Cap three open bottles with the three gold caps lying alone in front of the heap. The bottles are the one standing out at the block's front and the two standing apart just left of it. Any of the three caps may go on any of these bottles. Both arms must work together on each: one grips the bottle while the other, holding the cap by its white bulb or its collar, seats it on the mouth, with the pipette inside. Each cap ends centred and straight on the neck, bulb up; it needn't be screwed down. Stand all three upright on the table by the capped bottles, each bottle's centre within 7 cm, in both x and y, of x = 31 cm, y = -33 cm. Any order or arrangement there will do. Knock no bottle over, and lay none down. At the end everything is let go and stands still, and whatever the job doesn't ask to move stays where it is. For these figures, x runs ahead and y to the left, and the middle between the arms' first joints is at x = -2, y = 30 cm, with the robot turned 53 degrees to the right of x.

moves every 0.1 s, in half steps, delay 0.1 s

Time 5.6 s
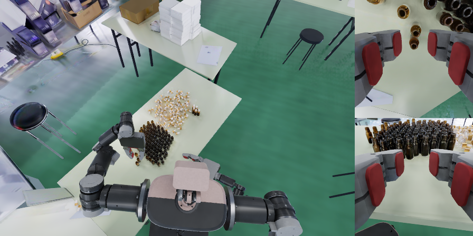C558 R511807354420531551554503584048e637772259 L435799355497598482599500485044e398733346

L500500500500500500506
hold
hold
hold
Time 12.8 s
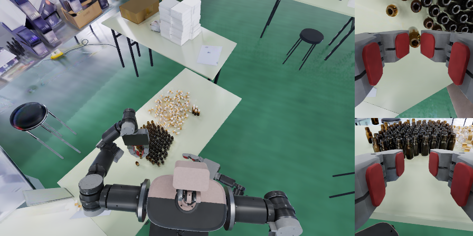C558 R511807354420531551554503584046e637772259 L449792357502598482599500511016e408728349

L623498509500440500500
L623498507500442500500
L625498507500442500500
L621502509500440500500
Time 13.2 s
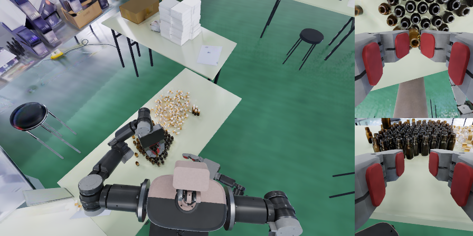C558 R511807354420531551554503584047e637772259 L476792359509598485583501556016e424725349

L609518506500450500500
L601534503500460500500
L568556502500478500500
L536574499500494500500
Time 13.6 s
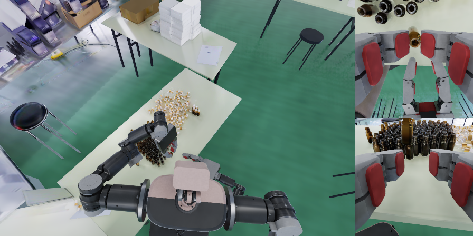C558 R511807354420531551554503584047e637772259 L497799361514598489563500578016e436725346

L516562499
L506544497
L502526498
L500512498
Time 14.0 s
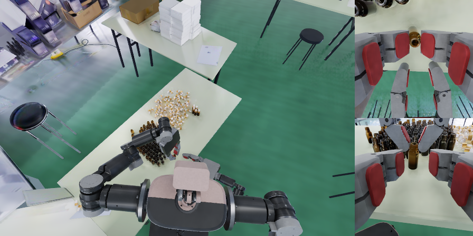C558 R511807354420531551554503584047e637772259 L499809361514598489562500579016e437730344

L500504500
hold
hold
hold
